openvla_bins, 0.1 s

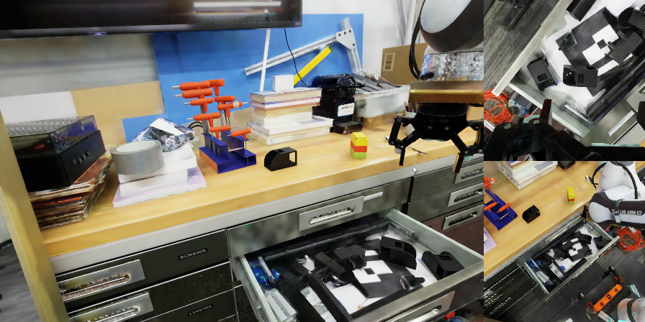R 380 15 480, 6 93 36, -84 -14 52, 86. Camera 598, -8 -93 -35

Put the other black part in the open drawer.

110 120 136 129 140 133 254
